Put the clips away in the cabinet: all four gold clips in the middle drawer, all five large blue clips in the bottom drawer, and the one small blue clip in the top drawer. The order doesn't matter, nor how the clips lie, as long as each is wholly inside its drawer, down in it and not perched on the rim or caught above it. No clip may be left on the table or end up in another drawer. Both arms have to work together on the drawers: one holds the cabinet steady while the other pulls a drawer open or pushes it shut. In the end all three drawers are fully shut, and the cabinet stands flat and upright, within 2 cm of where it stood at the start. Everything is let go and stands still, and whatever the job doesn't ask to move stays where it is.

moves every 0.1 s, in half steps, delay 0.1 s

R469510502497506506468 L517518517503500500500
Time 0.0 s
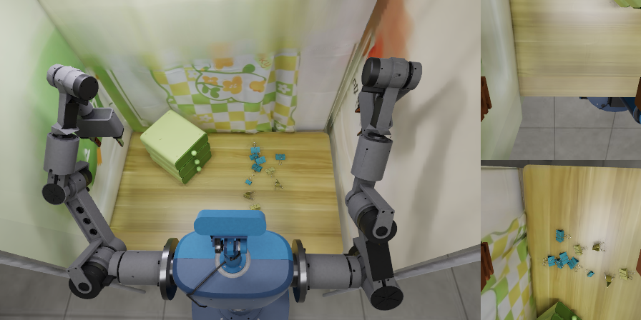C562 R584686382502596529501529404068 L384703373500600498600500500068

R436520506494514511468 L535536533506500500500
R399534508488520517489 L546546542507502502500
R375544509486526520500 L550550546508502500500
R367546506486526520500 L549552547508502500500
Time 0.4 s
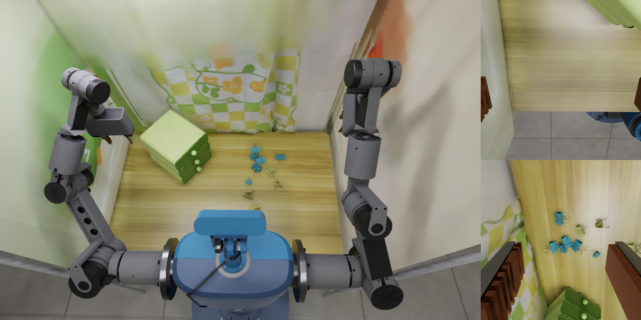C562 R569691384496597523485522404038 L391709381501600503600499500068

R366546505487526521500 L549554547507502502500
R366548505486526522500 L552554547507502502500
R366548505486528522500 L552552547508502500500
R368546502486528522500 L550552546510502502500
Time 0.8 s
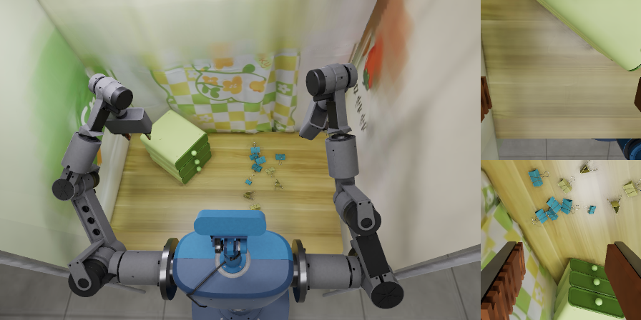C562 R540701385483597515461507408037 L402720391501600509600499500068

R367546501486528522500 L550554546510502502500
R366546499484530524500 L550554546507502502500
R367546498483530525500 L550554546507502502500
R367546498484532527500 L543552545507500502500
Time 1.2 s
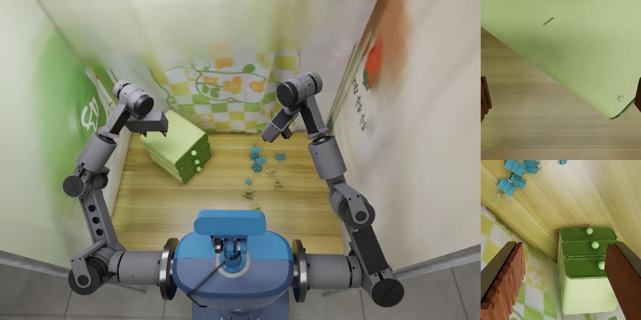C562 R512711385469595510441489420037 L412730401501599516600499499068

R367546498483534528500 L536550543506500500500
R366544496475534538500 L528548540
R366542499468534548500 L523546539503502500500
R385534508460534556500 L516542534
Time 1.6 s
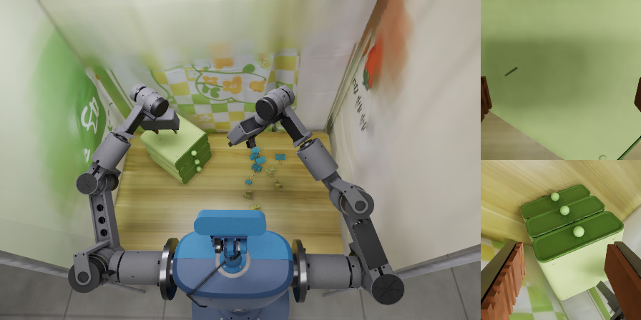C562 R482720385448585505429460442037 L418739411501598520600499500068

R402526511451532561500 L509540533
R415520516447532563500 L507526518
R421518513445532561500 L506512503
R429516513444534560500 L503504497
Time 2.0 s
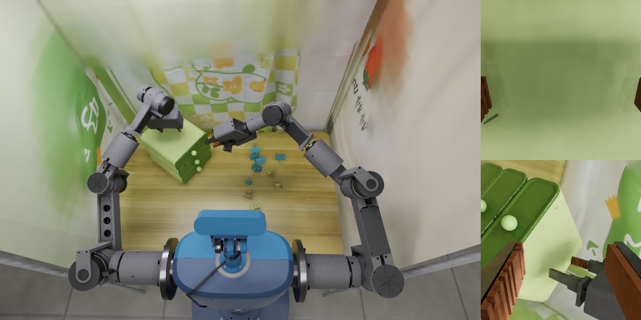C562 R461725387416554496448417481037 L420745416501598521600499499068

R438516513443534559500 L503504497
R446514513440538553500 L503504497
R449516511437542550500
R460518508437544541500
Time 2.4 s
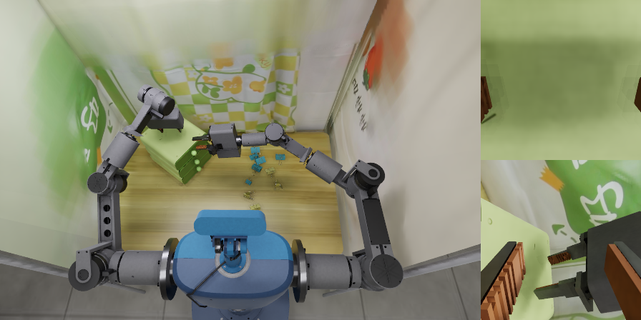C562 R447727389401514507489405530037 L420746416501598521600499499068

R469522505433546534500
R484526498430548523500
R497534491425546514500
R514542486425544500500
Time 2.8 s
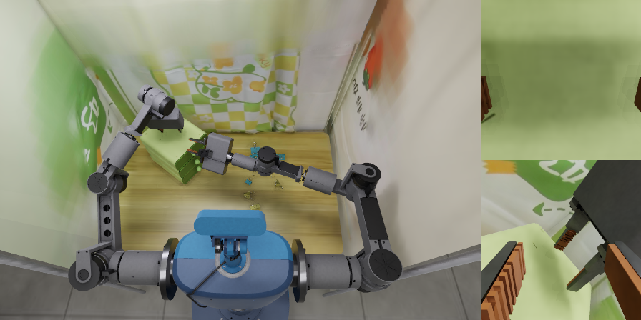C562 R442731390408504539526433569037 L420746416501598521600499499068

R529552483422542495500
R537564484424542490500
R540572486428540486500
R530560491444532488500
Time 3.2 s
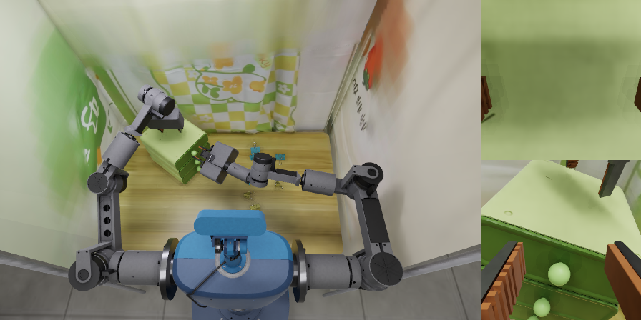C562 R450744388425536556550476583037 L420746416501598521600499499068

R517546495459524492500
R506524497480512497500
R499504499
hold
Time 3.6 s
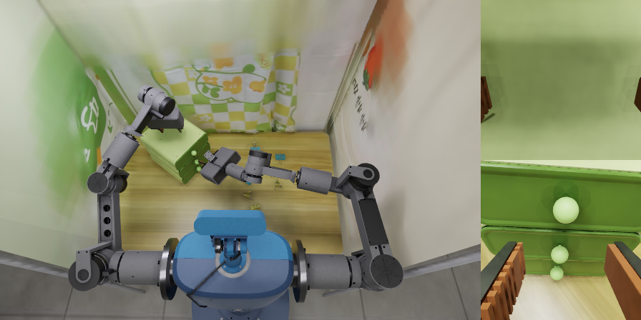C562 R453752388435553555561493579037 L420746416501598521600499499068

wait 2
L500502500
L500504500
L501504501
L500506500
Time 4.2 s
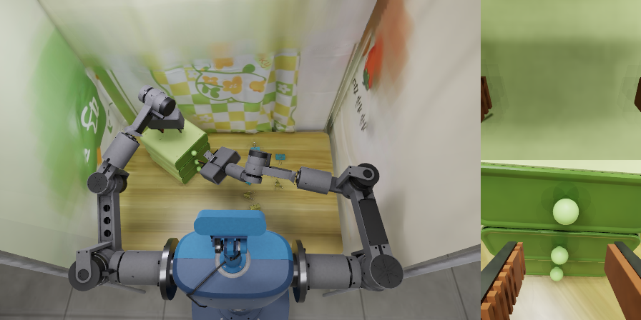C562 R453752388435553555561493579037 L420746416501598521600499499068

L500506500
hold
L500504500
L500504500
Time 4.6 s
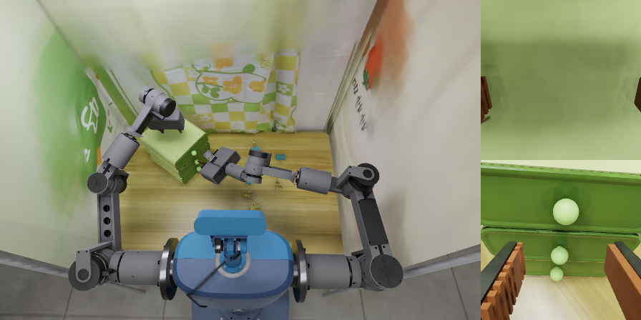C562 R453752388435553555561493579037 L420747416501598521600499499068

L499506501
L499506501
L500504500
L500504500
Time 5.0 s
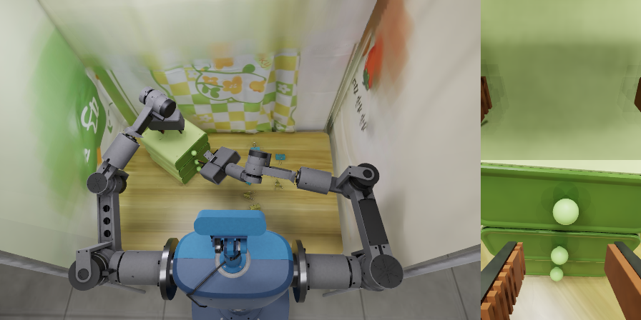C562 R453752388435553555561493579037 L420748416501598521600499499068

L500504500
L500504500
L500504500
L500506500
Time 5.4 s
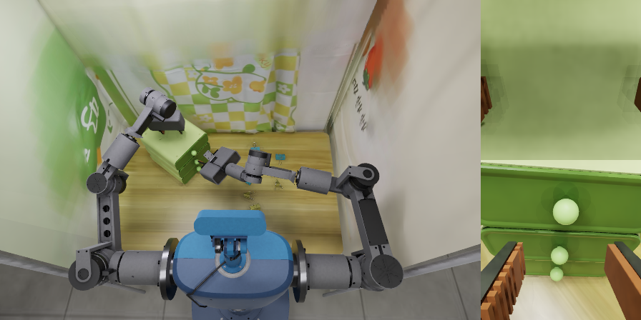C562 R453752388435553555561493579037 L420749416501598521600499499068

L500506500
hold
L499504501
L499504501
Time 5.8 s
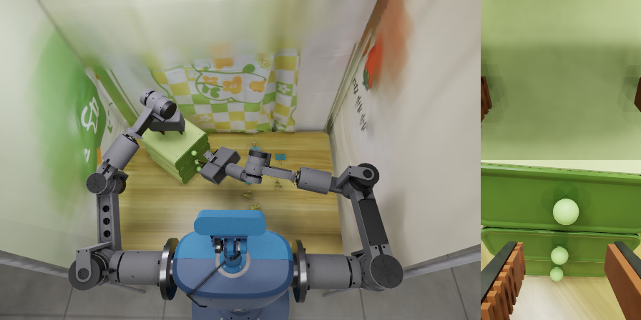C562 R453752388435553555561493579037 L420749416501598521600499499068

L500506500
L500506500
L500504500
L500504500
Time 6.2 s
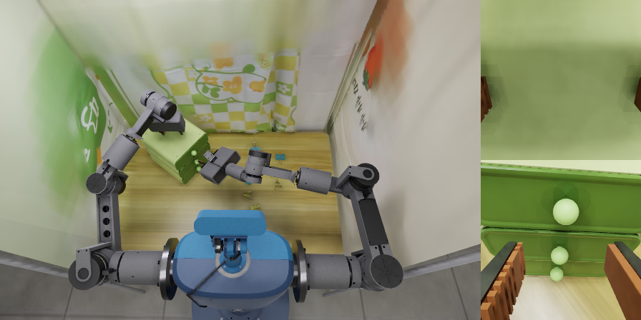C562 R453752388435553555561493579037 L420750416501598521600499499068

L500504500
L500504500
L500504500
L500500500
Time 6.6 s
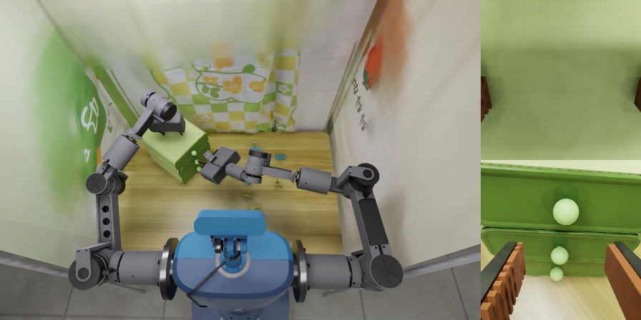C562 R453752388435553555561493579037 L420751416501598521600499499068

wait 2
L501498499
L500496497
hold
R483516517 L500502500
R464530535 L500504500
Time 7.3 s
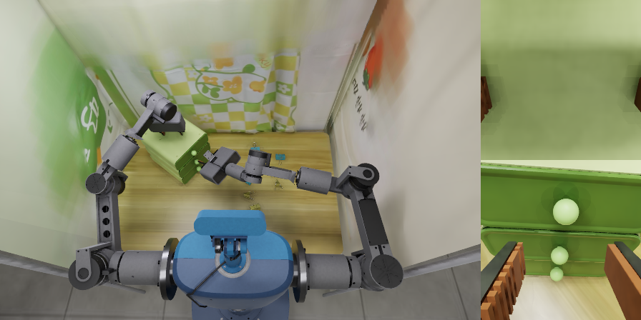C562 R452752389435553555561493579037 L420751416501598521600499499068

R456536535
R458534532
R466528525
R473522518
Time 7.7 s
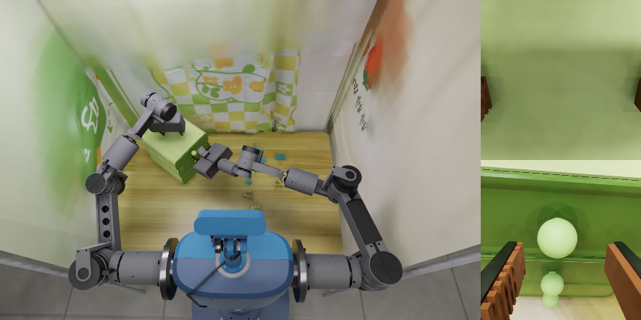C562 R445759397436553556561492578037 L420751416501598521600499499068

R486512508500500500472
R494504500500500500472
R499500499500500500489
R500500500500500500489
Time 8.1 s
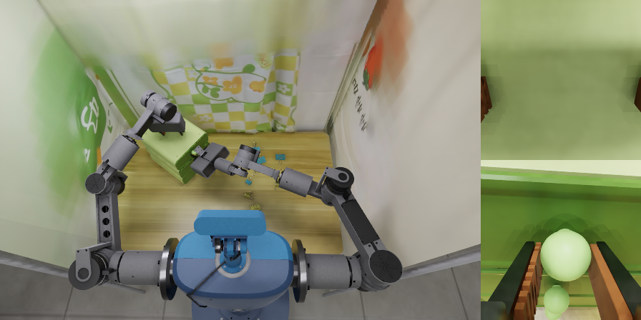C562 R442761398435553555562493578021 L420751416501598521600499499068

R500500500500500500489
hold
hold
hold
hold
hold
L500502500
hold
hold
hold
L500502500
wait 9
R520500483497500497490
R543502467493502493490
R563502456492502489490
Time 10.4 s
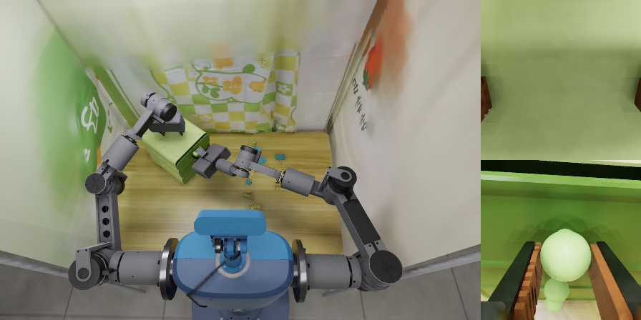C562 R445761396436554555562493578021 L420751416501598521600499499068

R572498447490500487490
R576500443490500487490
R576500443490502487490
R560500456492502489490
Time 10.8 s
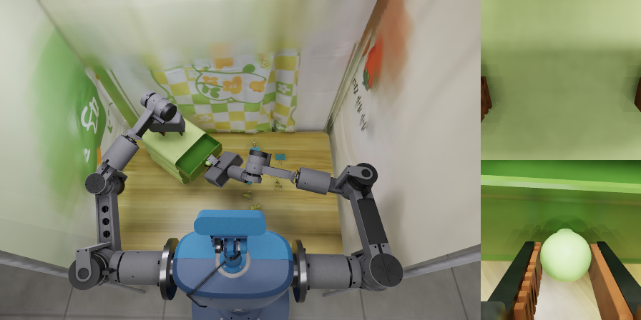C562 R459761384442564551561493579021 L420751416501598521600499499068

R547498468493502490490
R524500482496500496515
R507500496499500499515
R500500500500500500506
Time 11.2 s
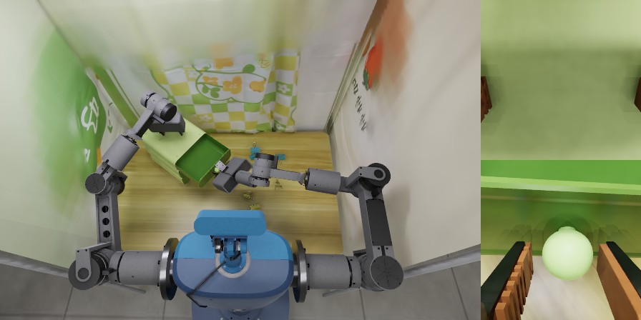C562 R467761378446569548561493579033 L420751416501598521600500499068

hold
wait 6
R520500486502494493506
R540502472504488485506
R544518488509472469500
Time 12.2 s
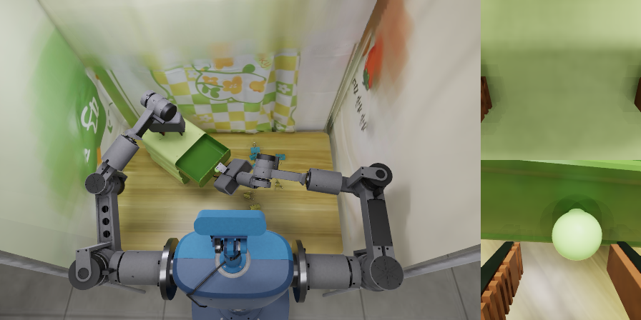C562 R469761375447570547558490581040 L420751416501598521600500499068

R542536506512458455500
R542542515509454455500
R541540516508452456500
R539538515505452456500
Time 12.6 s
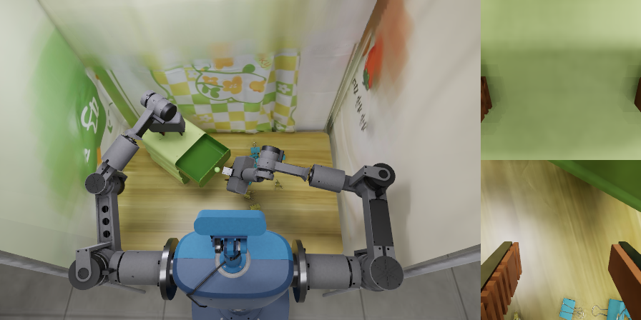C562 R479768377457582539523468592041 L420751416501598521600500499068

R539538515503448458500
R539540515501446460500
R539540515498446463500
R538538513496444465500
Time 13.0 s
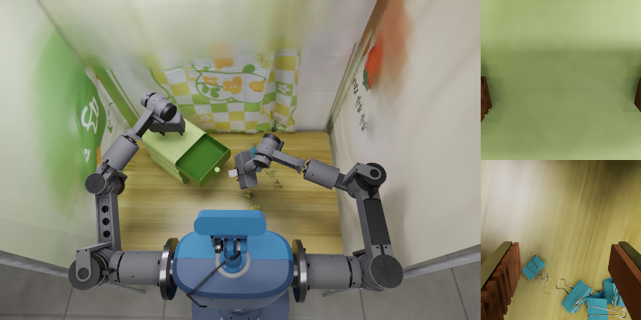C562 R488776381472592527474466590041 L420751416501598521600500499068

R538538513495444466500 L501500501
R538538513491444467500
R538538513489442469500
R527530510490456479500
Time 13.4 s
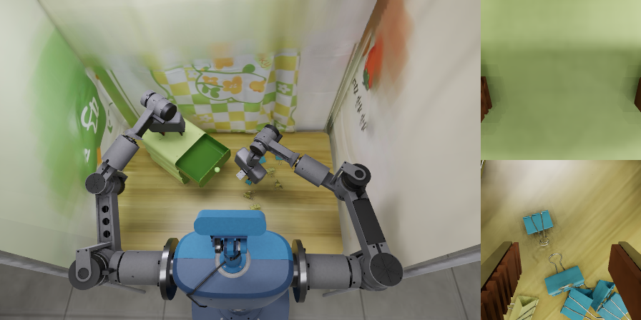C562 R497784384488598514430482569041 L420751416501598521600499499068

R520522506492468486500
R510510502496484493500
hold
hold
